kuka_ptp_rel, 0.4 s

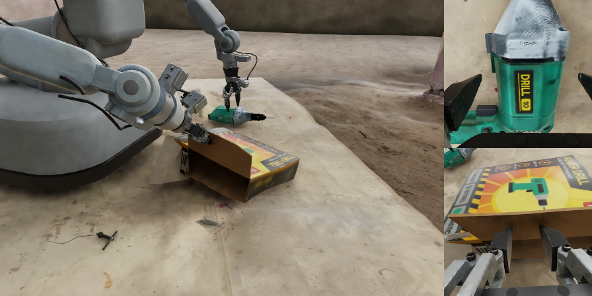R joints -71 44 8 95 17 -13 -52, 332 -125 195, 18 76 -62, 91 -36 -18, 31. L joints 88 -21 -12 -82 -58 38 10, 219 531 71, 9 -3 -100, -15 -99 2, 101. Camera 627 -885 532, -28 87 -41, 95 31 0

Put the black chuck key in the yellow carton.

R: PTP_REL {A1 -4.24, A2 -5.42, A3 3.14, A4 -2.15, A5 1.69, A6 7.05, A7 -2.91}
R: GRIP(30.0)
L: PTP_REL {A1 -2.95, A2 2.64, A3 5.99, A4 -0.07, A5 -4.38, A6 -2.35, A7 -2.00}
